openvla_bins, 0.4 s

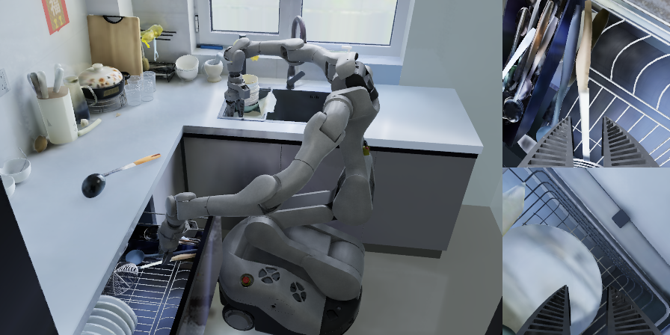R -79 -246 2398, -1 83 56, -77 35 -53, 52. L -341 346 1819, -31 66 69, 35 75 -56, 41. Base. Camera 1109, 0 -83 -56

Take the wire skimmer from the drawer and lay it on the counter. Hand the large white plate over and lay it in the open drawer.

128 150 140 128 129 126 111 118 145 146 128 126 128 83 128 128 128
